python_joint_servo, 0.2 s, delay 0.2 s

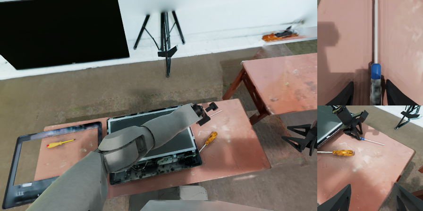R joints -29 -96 82 101 -61 22 23, 374 -486 253, 56 58 -59, 72 -69 0, 55. L joints 38 3 -78 -49 32 33 11, 551 -209 17, 23 -45 -86, -89 -46 0, 42. Torso joints -363. Base. Camera 162 62 898, 47 0 -88, 0 -100 0
right.servo_j([-0.500, -1.684, 1.435, 1.763, -1.065, 0.386, 0.408])
right.gripper.move(0.055)
left.servo_j([0.666, 0.046, -1.364, -0.860, 0.564, 0.573, 0.189])
left.gripper.move(0.042)
torso.move(-0.363)
base.move(0.000, 0.000, 0.000)

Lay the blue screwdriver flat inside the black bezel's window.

left.servo_j([0.667, 0.037, -1.371, -0.840, 0.561, 0.561, 0.201])
